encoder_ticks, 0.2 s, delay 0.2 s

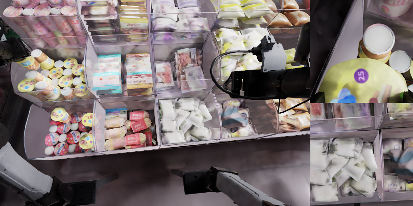R joints -14 76 98 -83 -7 -11, 274 -326 356, 49 1 -87, -2 -100 -2, 98. L joints 17 123 120 -50 -4 -6, 527 455 241, 55 25 -80, 41 -91 0, 61. Camera 83 -38 705, 39 -7 -92, -8 -100 4
1894,2912,3159,1103,1970,1928,98,2241,3446,3410,1475,1998,1984,61

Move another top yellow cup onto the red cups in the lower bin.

1894,2912,3159,1103,1970,1928,98,2270,3284,3237,1513,2035,2036,50
